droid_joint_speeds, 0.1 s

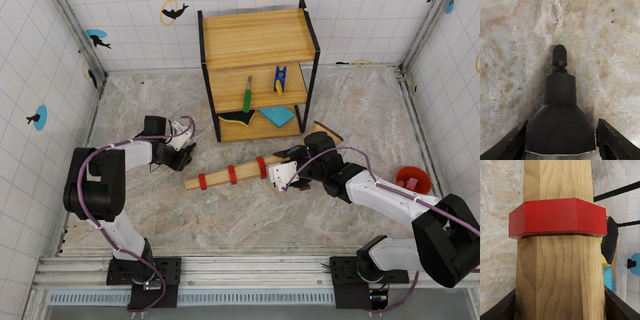R joints 33 74 35 0 -16 -75, 276 -73 121, 48 63 -61, 69 17 71, 54. L joints -6 100 48 -11 14 26, 365 230 17, 41 -28 -87, -57 -82 0, 52. Camera -179 5 951, 49 3 -87, 0 -100 -4

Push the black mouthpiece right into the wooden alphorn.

[0.00, 0.00, 0.00, 0.00, 0.00, 0.00, 0.57, 0.01, 0.00, 0.00, 0.03, 0.01, 0.00, 0.48]
